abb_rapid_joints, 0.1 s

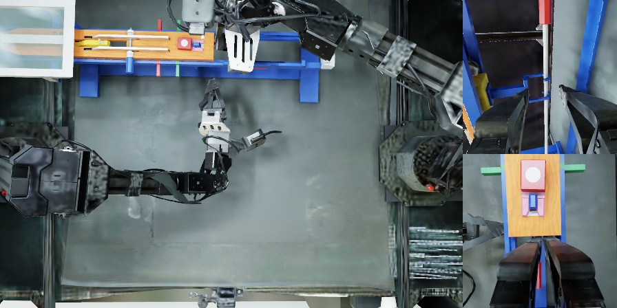R joints -33 18 -10 17 57 -35, 236 11 175, 1 48 -88, 100 -4 -1, 0. L joints -5 39 6 82 84 -49, 174 25 84, 98 -6 -17, -17 -3 -98, 34. Camera 10 -13 839, 2 0 -100, 0 -100 0
T_ROB_R: MoveAbsJ [-32.6,18.0,-9.7,16.8,56.9,-35.2], vmax, fine, tool0;
T_ROB_R: g_MoveTo 0.0;
T_ROB_L: MoveAbsJ [-5.1,39.3,6.4,81.8,83.9,-49.0], vmax, fine, tool0;
T_ROB_L: g_MoveTo 33.6;

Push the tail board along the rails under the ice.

T_ROB_R: MoveAbsJ [-31.6,17.1,-10.1,16.6,56.5,-34.7], vmax, fine, tool0;
T_ROB_L: g_MoveTo 34.0;
